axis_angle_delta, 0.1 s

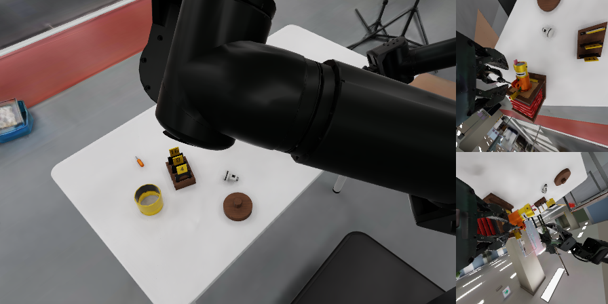R 503 -117 164, 66 75 -6, 35 -24 91, 28. L 513 49 214, 25 -61 -75, 82 -28 50, 44. Camera 73 535 789, 45 -44 -77, -70 -71 0

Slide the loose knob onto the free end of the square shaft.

right position: 0.0 0.3 -0.1; rotation: -0.05 -0.03 1.00 0.2; gripper: 0.0
left position: 0.0 0.0 0.0; rotation: -0.45 0.15 -0.88 0.1; gripper: 4.4
